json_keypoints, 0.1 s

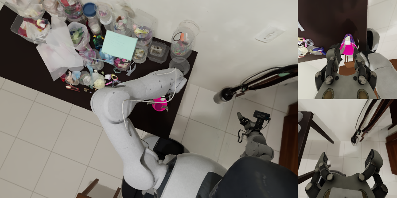R 454 -246 192, 80 10 -59, 13 -99 0, 121. L 381 261 230, 1 0 -100, -21 -98 0, 35. Camera 157 284 1151, 15 6 -99, 40 -92 0
{"right": {"points": [358.0, -258.3, 262.5, 445.6, -176.1, 192.3, 463.2, -315.6, 191.8]}, "left": {"points": [380.6, 260.8, 349.8, 375.6, 234.2, 229.8, 387.1, 287.5, 229.9]}}

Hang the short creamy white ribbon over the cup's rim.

{"left": {"points": [380.9, 261.1, 354.8, 375.6, 233.1, 234.8, 387.5, 288.4, 234.7]}}
